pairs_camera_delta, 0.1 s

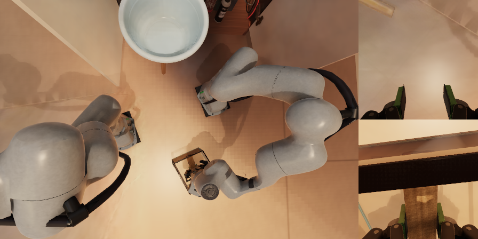R 87 297 935, -10 4 99, -93 35 -10, 38. L -786 20 552, -28 7 96, 70 -66 25, 55. Camera 962, 9 -5 -100

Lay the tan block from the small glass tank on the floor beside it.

R: position x=+1 y=-1 z=-13 rotation rx=+0.0 ry=+0.1 rz=-0.1 grip=-38 | L: position x=+3 y=+29 z=+2 rotation rx=-0.2 ry=+3.0 rz=-1.7 grip=-1
